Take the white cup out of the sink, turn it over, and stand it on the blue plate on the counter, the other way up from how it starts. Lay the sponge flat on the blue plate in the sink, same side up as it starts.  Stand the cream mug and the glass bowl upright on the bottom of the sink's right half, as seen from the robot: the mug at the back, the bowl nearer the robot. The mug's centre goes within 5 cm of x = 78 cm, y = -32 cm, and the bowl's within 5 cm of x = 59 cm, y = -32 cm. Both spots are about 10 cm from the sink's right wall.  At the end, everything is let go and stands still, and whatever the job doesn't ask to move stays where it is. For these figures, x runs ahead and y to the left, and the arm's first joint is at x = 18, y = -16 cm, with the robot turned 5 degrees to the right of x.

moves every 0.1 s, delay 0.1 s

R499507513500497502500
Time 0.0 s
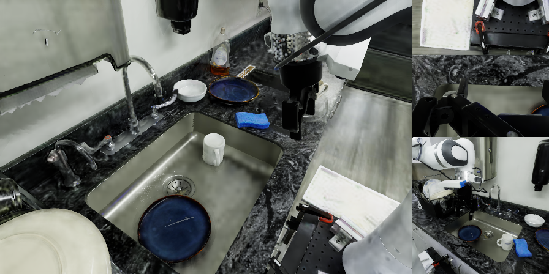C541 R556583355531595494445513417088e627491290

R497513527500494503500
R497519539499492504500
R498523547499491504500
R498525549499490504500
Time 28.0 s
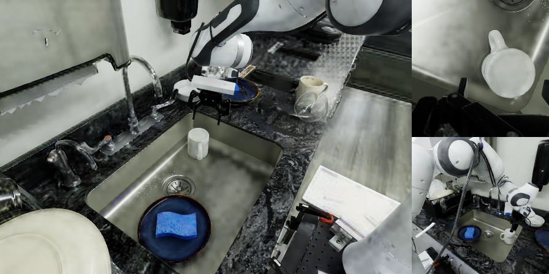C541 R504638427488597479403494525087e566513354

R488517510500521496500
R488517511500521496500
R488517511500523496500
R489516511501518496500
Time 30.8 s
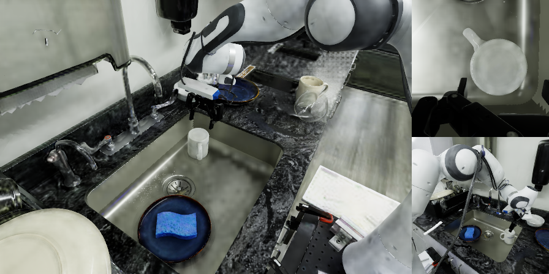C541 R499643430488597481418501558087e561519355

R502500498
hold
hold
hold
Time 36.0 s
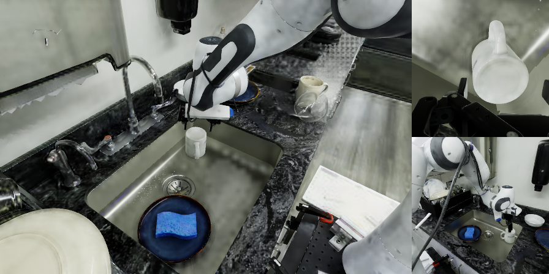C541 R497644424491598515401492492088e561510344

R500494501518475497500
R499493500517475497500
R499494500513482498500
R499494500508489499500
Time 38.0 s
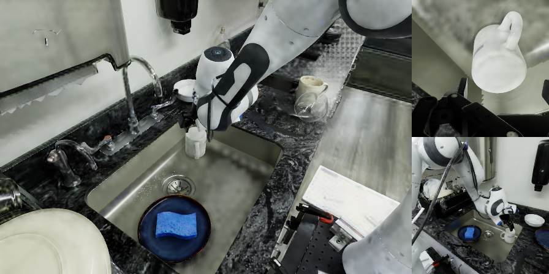C541 R497642424487594531408500461088e560508339

R499511504
R498514505
R498515505
R497515507
R497516508
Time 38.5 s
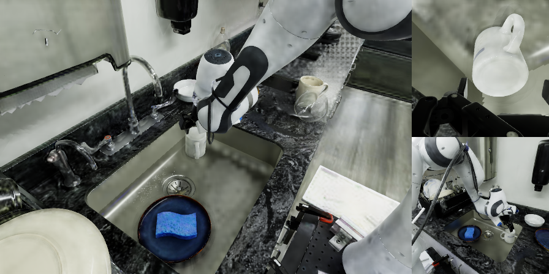C541 R498644424487594532408500461088e559508340

R496516509
R495513509
R494513509
R492514510
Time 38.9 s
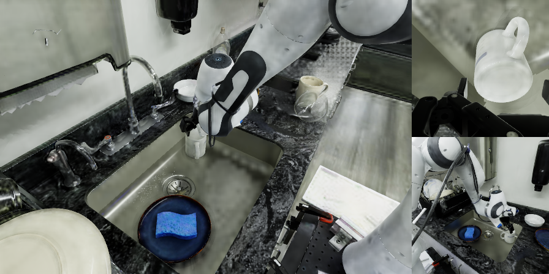C541 R498647424488594532408501461088e558510340

R492515511
R492516511
R492517511
R491517511
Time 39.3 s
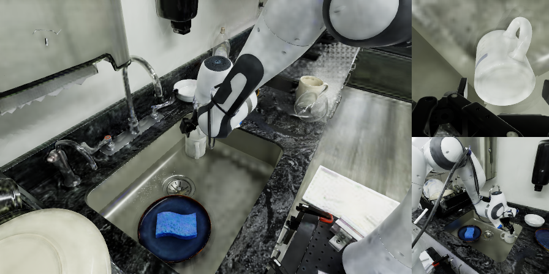C541 R498649425488594532408501461088e557511341

R491517511
R491517511
R491517511
R491518511
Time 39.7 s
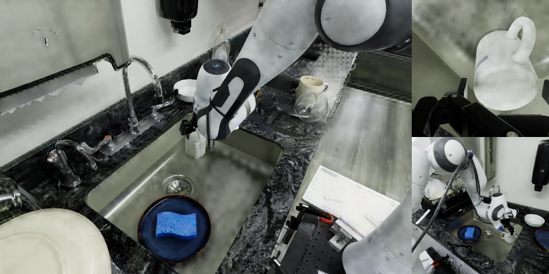C541 R498651426488594532408501461088e556513343

R491518511
R491518511
R491518511
R492518511
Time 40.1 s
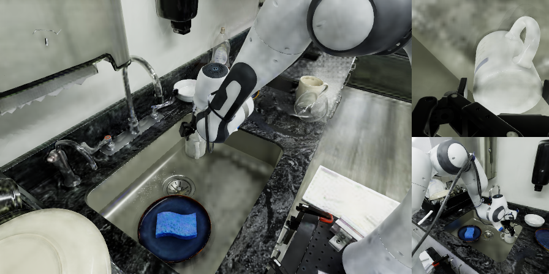C541 R497654427488594532408501461088e555515344

R492518511
R492518511
R492518510
R492515509
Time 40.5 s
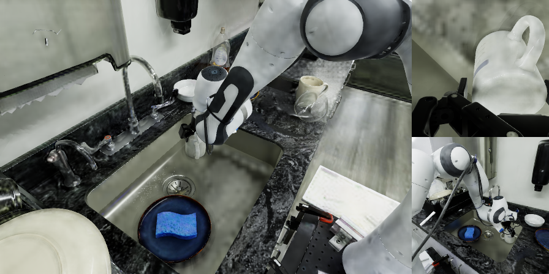C541 R497657428488594532408502461088e554518346

R493513508
R493510508
R493509507
R493508507
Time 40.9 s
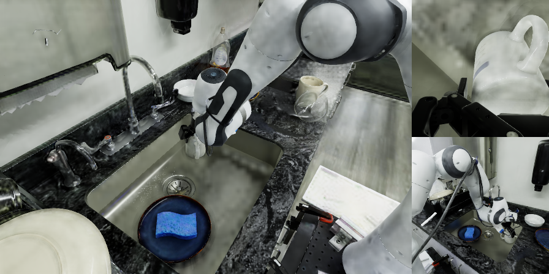C541 R497659429488594532408502461088e553519346

R493508506
R495508506
R497506504
R498503502
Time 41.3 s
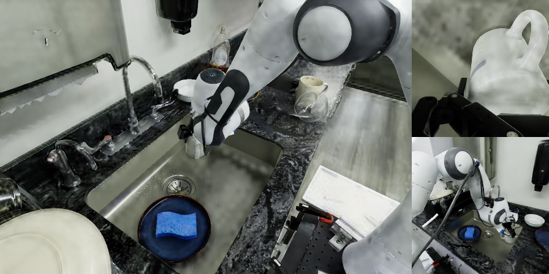C541 R495660430487594532407500462088e553520348

hold
hold
R501498499
R501498499
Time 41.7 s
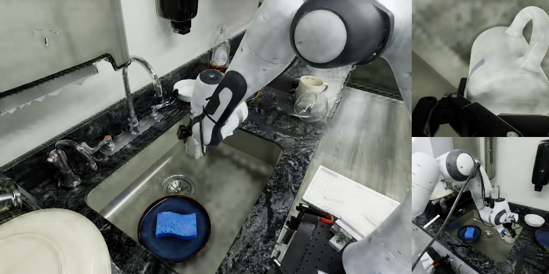C541 R495661431487594532408500462088e552522349

R502499499
R502499499
R502499499
R502499499
R502499499
R502499499
R502499499
R502499499
R502499499
R501499498
R501499498
R501499498
R501499498
R501499498500501499460
R501498499500501499460
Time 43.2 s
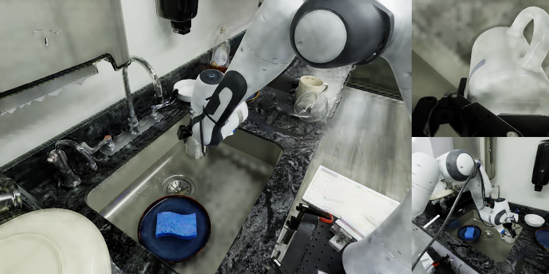C541 R495661431487594531408500462086e552522349

R501498499500501500460
R500498499500501500460
R500498499500500500460
R500498499500500500460
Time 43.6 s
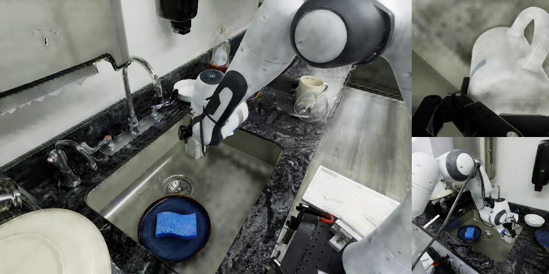C541 R495661431487594531408500462082e552521349

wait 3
R499498500
R499498501
R499498501
R502486498
R505474494
R505476494
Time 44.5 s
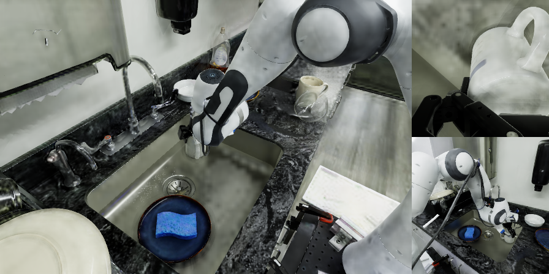C541 R495660430487594532408500462082e553520348

R505482494
R504491495
R503498497
R502502499
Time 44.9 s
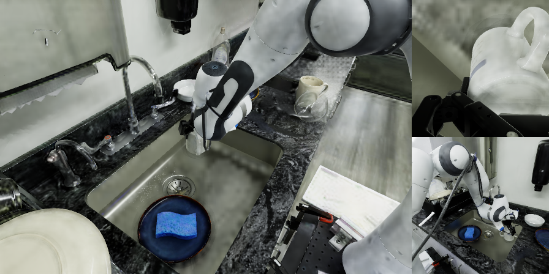C541 R496654429486594532407499462082e555516345

R501502500
hold
hold
R499500502
R499500502
R499500502
R499500502
R499500502
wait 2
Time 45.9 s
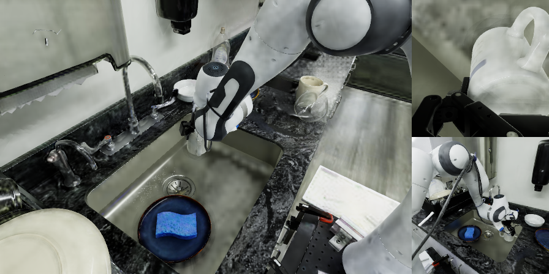C541 R497654428487594531408500462082e555516345

hold
hold
hold
hold
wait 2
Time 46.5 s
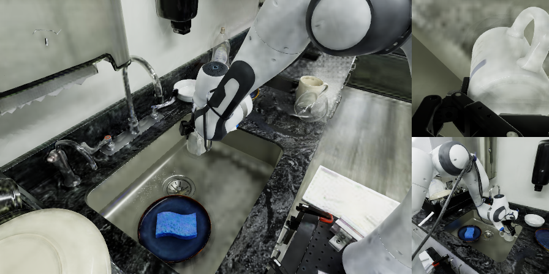C541 R496654429487594531408500462082e555516345

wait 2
R509503491
R518505482
R526506474
R531504467
R532500463
R532497463
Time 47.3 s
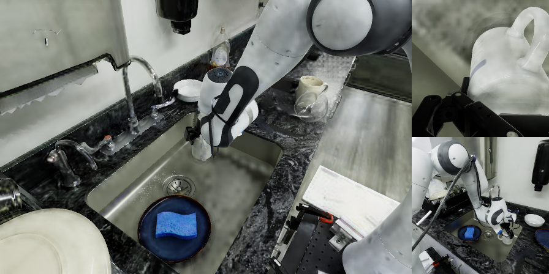C541 R502658424488594531408501461082e555515344

R524493470
R522492473
R519492476
R518493477501502502490
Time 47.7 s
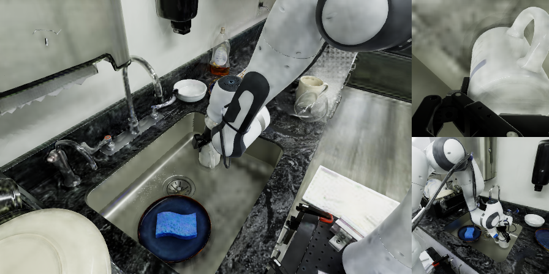C541 R509659417489595531408502461082e556512342

R516494479501502502490
R511497483501502503490
R507499487501501503490
R506501491501501503490
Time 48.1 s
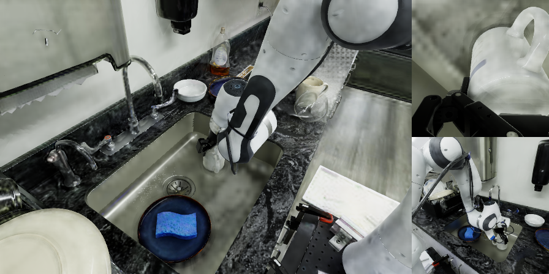C541 R513660413489595531408502461082e556511340

R504502493501501503490
R503504494501501503490
R502506494501501503490
R501505495501501503490
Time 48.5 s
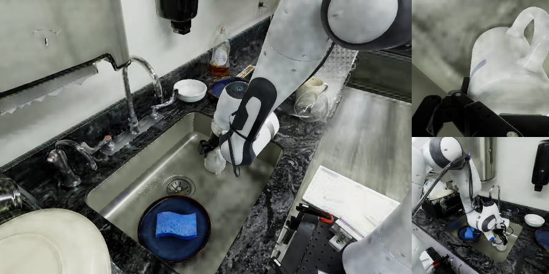C541 R514661412489595531408502461082e556511340

R501504495501501503490
R500502496501502503490
R501502496500502503490
R501502496
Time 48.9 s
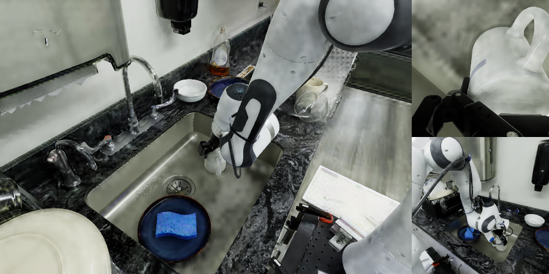C541 R514661412489594531408502461082e556512340

R501502496
R501502496
R502502497
R502502497
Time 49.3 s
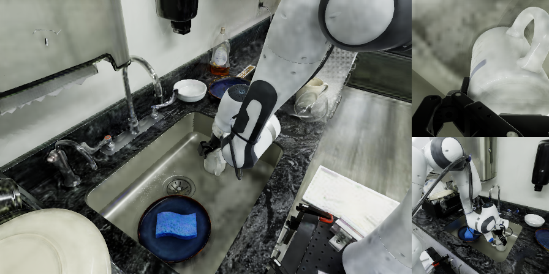C541 R514661411487594532408500462082e556512340

R502502497
R501502497
R501502497
R501502497
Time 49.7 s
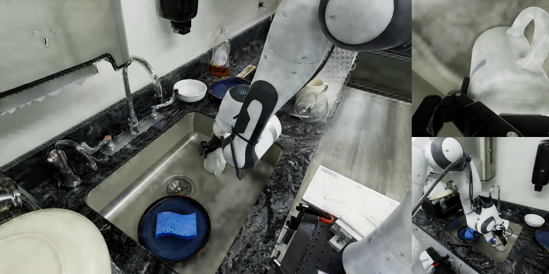C541 R514661411487594532407500462082e556512341

R501502497500500499514
R501502497500500499506
R501502497500500499506
R501502497
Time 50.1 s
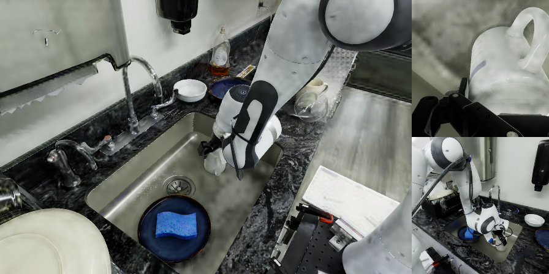C541 R514661411487594532407500462087e556512341

hold
hold
R500499502
R501499503
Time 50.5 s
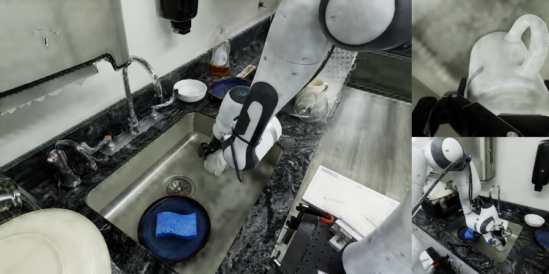C541 R514662410487594531407500462088e556512340

R501499503
R501500503
hold
R501488497
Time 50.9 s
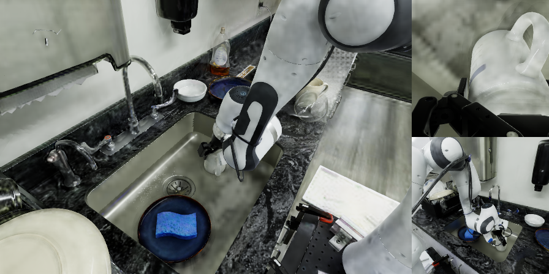C541 R514662410487594532407500462088e556512340

R503475492
R504462487498501500500
R506453481496502501500
R508454481491508501500
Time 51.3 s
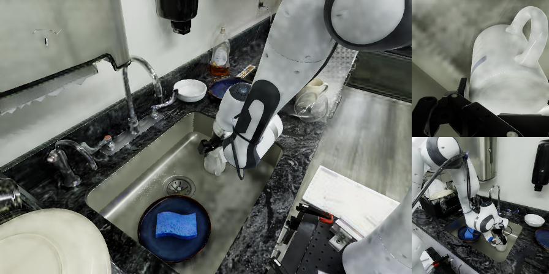C541 R514657410487593533407501462088e557509337

R509459483486513502500
R509468488483516502500
R507475492481518503500
R505480497480518504500
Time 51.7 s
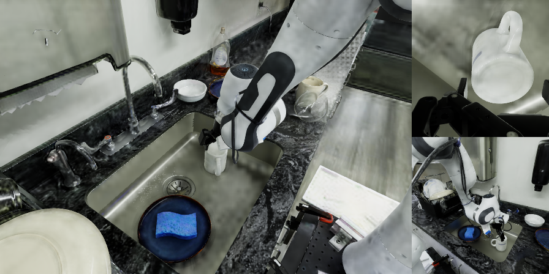C541 R516648407490597524403496475088e566501334

R502483500480518504500
R500485502481517504500
R498487503481516504500
R497489504481516504500
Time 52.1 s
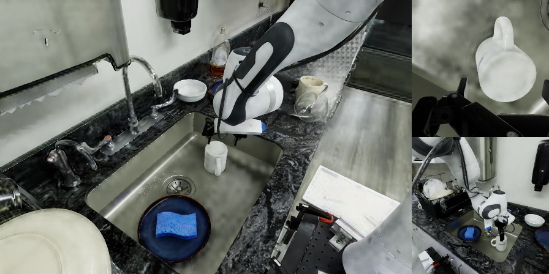C541 R518645407491599508400491497088e572499337

R497490505481516505500
R496493507481517505500
R496497508480517505500
R495500509480517504500
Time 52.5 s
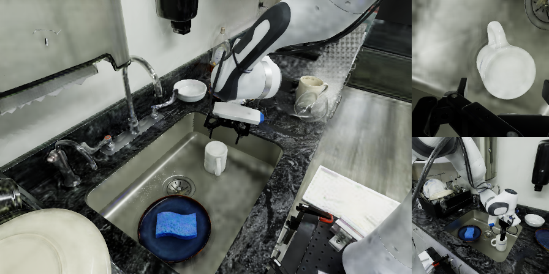C541 R519642408487599493402488518088e574500340

R494502510480518504500
R493503510480519504500
R493503510480519505500
R493502510480519505500
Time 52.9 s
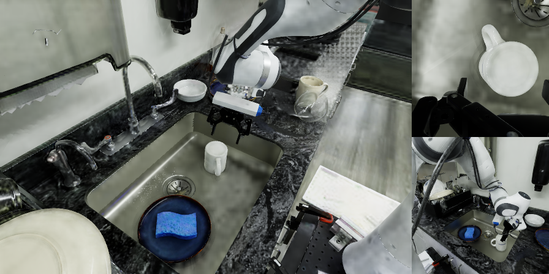C541 R521643410482596478408491538088e574503346

R493501510480519505500
R492501510480519505500
R492501510480519505500
R491499508486513505500
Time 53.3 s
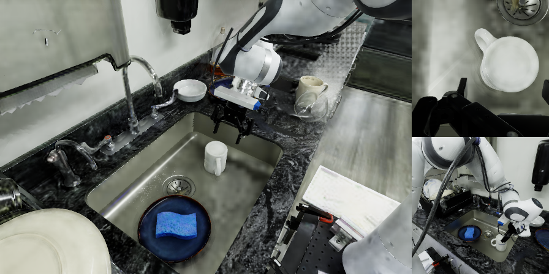C541 R522645412473590465418497556088e574507352

R490498506491508504500
R489496503495504503500
R488494500496502503500
R489493500496501503500
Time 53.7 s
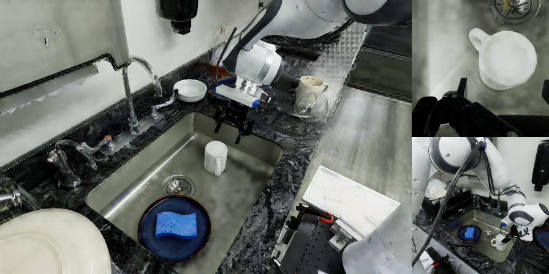C541 R522646414469587461423501563088e574510356

R491493500497501503500
R494494502498501503500
R497497502
hold
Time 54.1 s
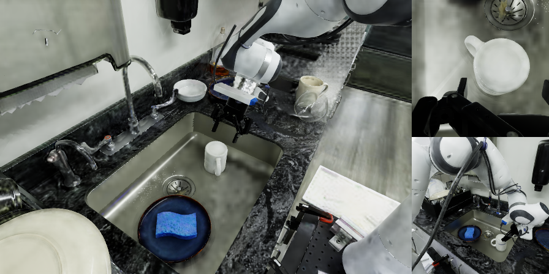C541 R519644414467585460423500564088e574510356

hold
hold
hold
hold
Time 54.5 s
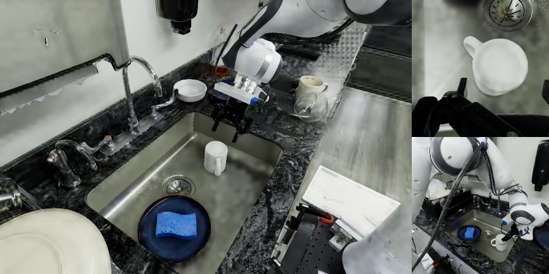C541 R519644414466585459424500565088e575511357

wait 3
R498507496
R494515492500501500500
R493519490
R493521491
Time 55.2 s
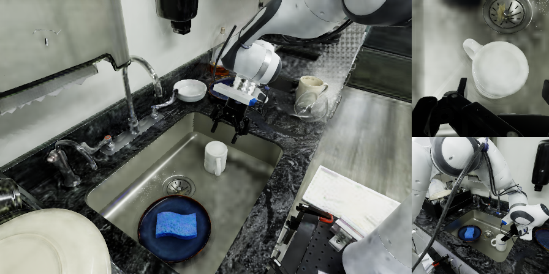C541 R518646413466584458424501565088e574511358

R495521492
R495519493
R495518494
R495518493503500499500
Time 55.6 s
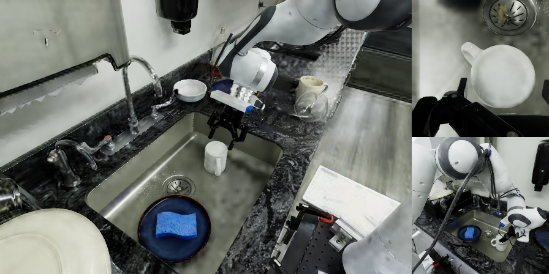C541 R516651410465584457424501565088e573514359

R496518493503500499500
R496517493503500499500
R497516494503500499500
R498514494503500499500
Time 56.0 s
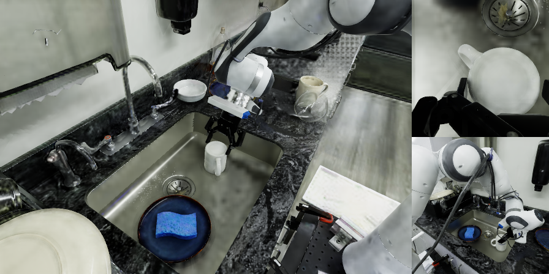C541 R514655409465584458424501565088e571516360

R499513495503500499500
R499512495503500499500
R499512495503500499500
R499511495503500499500
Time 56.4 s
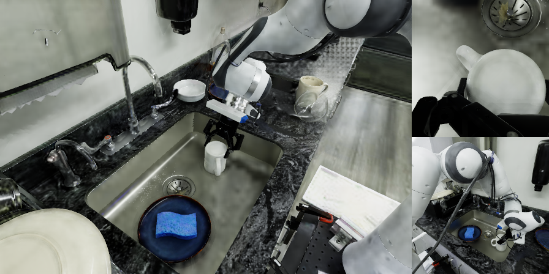C541 R513658407465583458424501565088e570517361

R500509496503500499500
R501506497503500498500
R502504498503500498500
R503503499503500499500
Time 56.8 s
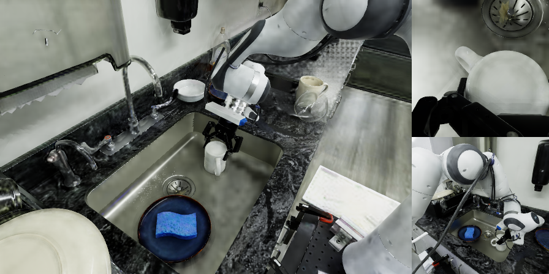C541 R512659407465583458424501565088e569518361

R503503499503500499500
R503503499503500499500
R503503498
R502501497
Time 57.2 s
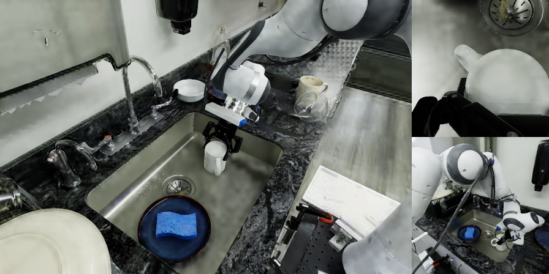C541 R512660407465584459424500565088e569518361

R502499498
R502498499
R502497500
R502496500
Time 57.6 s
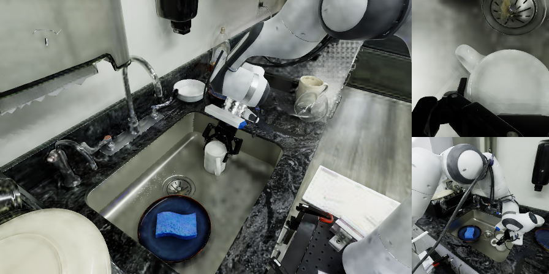C541 R512661406466585460424500565088e569518360

R501496500
R500497499
R500498499
hold
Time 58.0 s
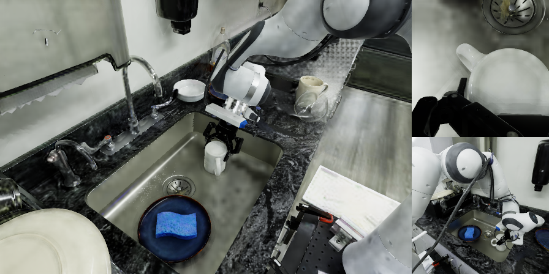C541 R513660407466585460424500565088e569517360

hold
hold
hold
R500500500499500500460
R500500500499500500460
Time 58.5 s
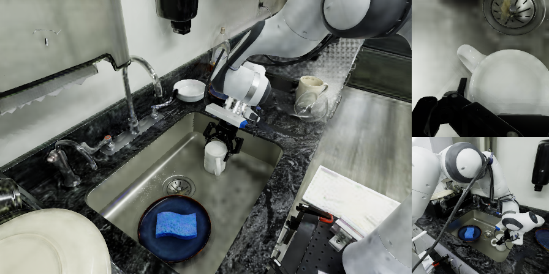C541 R513660406466585460424500565086e569517360

R500500500499500500460
R499501500499500500460
R499501500499500500460
R499501500499500500460
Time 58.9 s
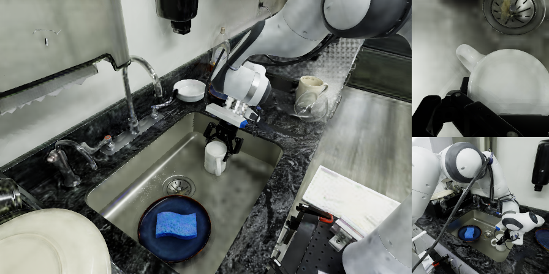C541 R513660406465585460424500565083e569517360

hold
hold
hold
hold
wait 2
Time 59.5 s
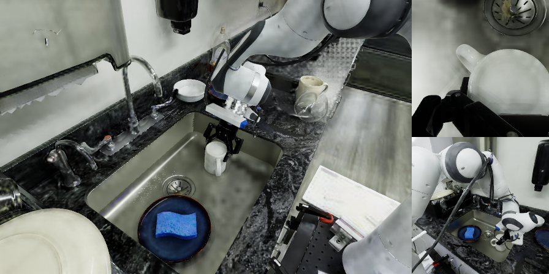C541 R513660406466585460424500565083e569517360

R501487502
R503474503
R508462506
R513451508
R512458506
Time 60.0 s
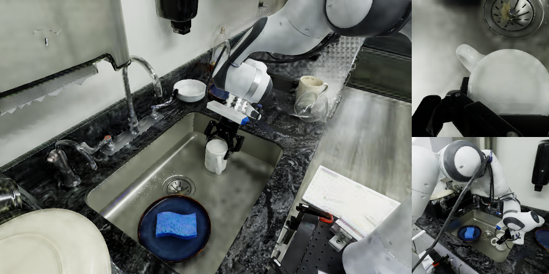C541 R514656407465584459424500565083e570516359

R509469502
R507482497
R507490493
R507493493
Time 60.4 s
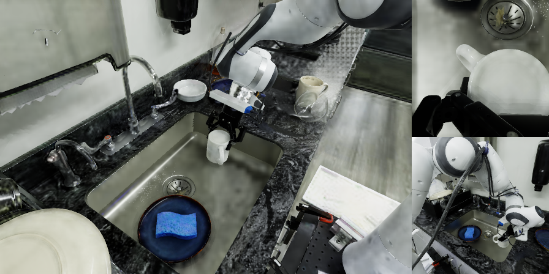C541 R515649409464584459424499565083e572512357

R506493494
R504492496
R502492498
R501494499
